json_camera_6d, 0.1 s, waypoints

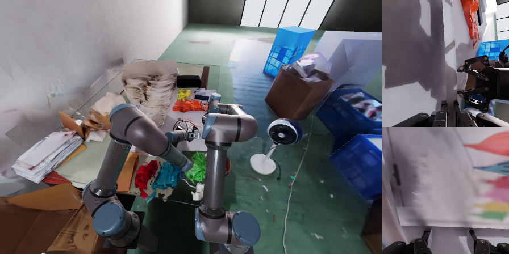R 139 17 1246, -13 77 63, -71 -51 48, 53. L 52 48 1113, 58 -5 81, 40 -85 -33, 10. Camera 923, 1 -69 -72
{"right": {"position": [0.139, 0.017, 1.246], "rotation": [-0.689, 0.386, -0.613, -0.713, -0.513, 0.478], "gripper": 0.053}, "left": {"position": [0.052, 0.048, 1.113], "rotation": [-0.709, -0.520, 0.476, 0.400, -0.853, -0.335], "gripper": 0.010}}

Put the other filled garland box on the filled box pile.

{"right": {"position": [0.149, -0.003, 1.239], "rotation": [-0.689, 0.385, -0.614, -0.713, -0.514, 0.477], "gripper": 0.053}, "left": {"position": [0.049, 0.044, 1.103], "rotation": [-0.710, -0.517, 0.479, 0.372, -0.852, -0.368], "gripper": 0.000}}
